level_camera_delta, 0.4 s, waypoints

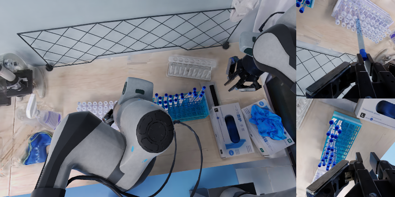R 286 696 289, -26 95 -17, 49 -2 -87, 22. L -90 647 198, -30 87 39, -81 -1 -59, 11. Camera 979, 0 94 33, 100 0 0

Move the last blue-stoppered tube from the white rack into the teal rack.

R594476486505498494499 L612515552505501502489
